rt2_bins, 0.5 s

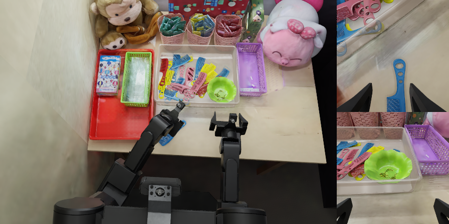R 446 -245 112, 94 -3 -34, -3 -100 0, 99. L 425 -32 86, 44 -34 -83, -64 -77 -1, 47. Camera 23 -27 1218, 36 2 -93, 4 -100 -1

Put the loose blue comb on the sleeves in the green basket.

0 128 128 128 128 128 128 2 127 116 120 130 136 118 136
